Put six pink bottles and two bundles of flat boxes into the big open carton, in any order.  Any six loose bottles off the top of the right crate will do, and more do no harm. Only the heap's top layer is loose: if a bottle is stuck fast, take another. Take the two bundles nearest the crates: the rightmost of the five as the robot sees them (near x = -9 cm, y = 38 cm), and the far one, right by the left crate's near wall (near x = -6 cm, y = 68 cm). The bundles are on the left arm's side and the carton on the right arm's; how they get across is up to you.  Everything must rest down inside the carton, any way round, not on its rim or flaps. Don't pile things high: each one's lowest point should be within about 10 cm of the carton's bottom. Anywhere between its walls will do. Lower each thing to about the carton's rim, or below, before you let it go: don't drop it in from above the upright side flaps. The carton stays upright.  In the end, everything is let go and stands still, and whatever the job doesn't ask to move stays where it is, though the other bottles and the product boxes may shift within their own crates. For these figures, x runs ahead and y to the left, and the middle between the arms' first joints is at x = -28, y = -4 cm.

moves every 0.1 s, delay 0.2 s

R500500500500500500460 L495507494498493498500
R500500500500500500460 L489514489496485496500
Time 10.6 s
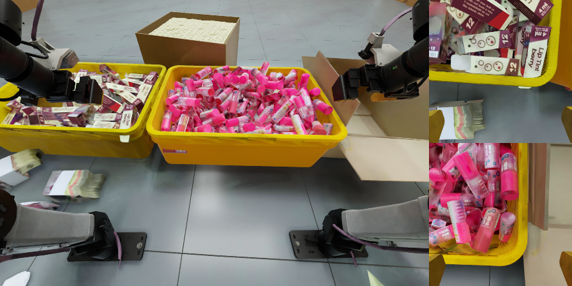C550 R590569347500588547600499501095 L412571342501590544600497503094

R500500500500500500472 L485519484495479495500
R500500500500500500493 L481518482495475495500
L481516483496473495500
L481516484497473496500
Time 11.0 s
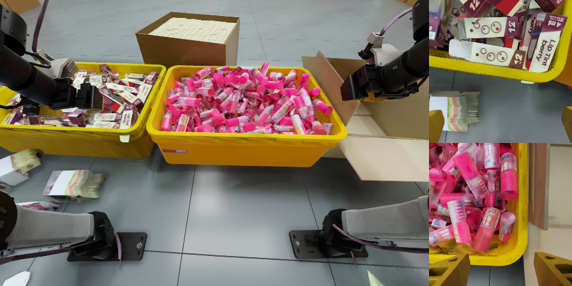C550 R590569347500588547600499501051 L410576339501592539599493515094

L481517485497472496500
L480518485497472496500
R492499502499504502500 L480518486497472496500
R483498503498509505500 L480519486497472497500
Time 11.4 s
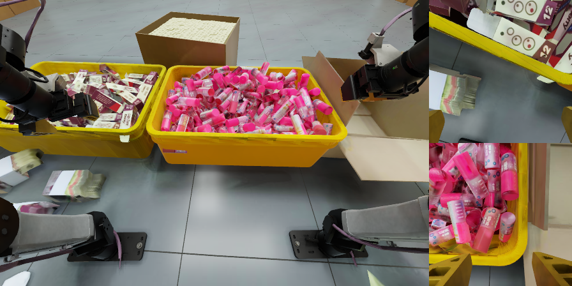C550 R590569347500588547600499501050 L405583333497594533591490539094

R477496504498513507500 L480519486497472497500
R475494504498516508500 L480518486497472498500
R477492503498519508500 L480519487497471498500
R478492503498520508500 L480519487496472499500
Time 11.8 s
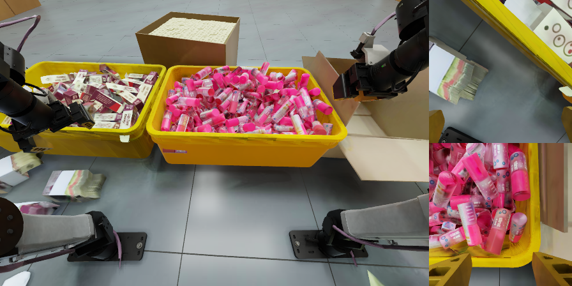C550 R584570348499589545600503496050 L400590329494596526577488562094

R479493502498520508500 L480521487496471499500
R480495502498521507500 L479522488496471499500
R480494502499521507500 L479524488495471499500
R479494502499521507500 L479525489495471499500
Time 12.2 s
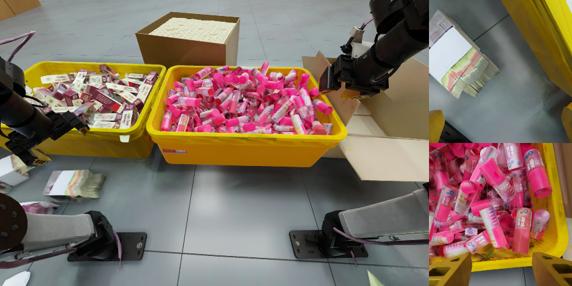C550 R575568350499590544598510482050 L395596326491598519558489581094

R480494503500522507500 L478526489495471499500
R480494503500522506500 L478527489495471499500
R483494503501521505500 L479526490495473500500
R486495502501519505500 L482523491495476500500
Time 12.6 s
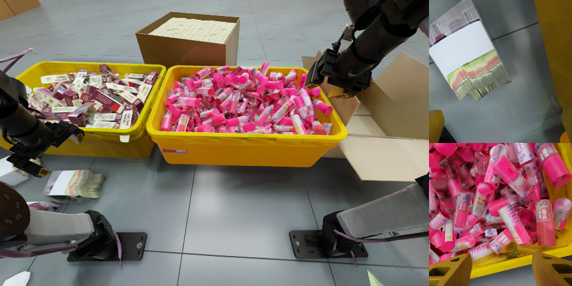C550 R567567352499590543593517466050 L390604323490599512534492594094

R490495501501517504500 L484519492495479501500
R496496500501513502500 L488512493496485501500
R498495500501510501500 L490510493496487501500
R499496500501508500500 L492510492496489501500
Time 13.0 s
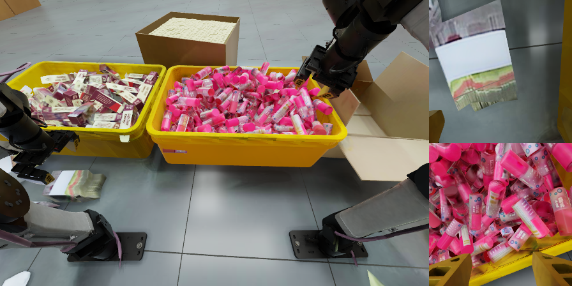C550 R561566353501590543585522453050 L385611322489599506513495599094

R498496501501507500500 L492511491496489501500
R497496501501506500500 L493512490495489500500
R497497500500506500500 L492511491495490500500
R497496500500506500500 L492511491495490500500
